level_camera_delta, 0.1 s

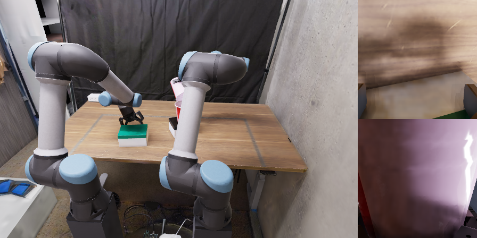R -23 464 1192, -97 20 -12, -9 -79 -60, 68. L -269 714 1093, 35 92 -19, 94 -35 5, 85. Camera 757, 0 51 86, 100 0 0

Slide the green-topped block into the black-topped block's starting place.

R503492487513497501499 L501500495
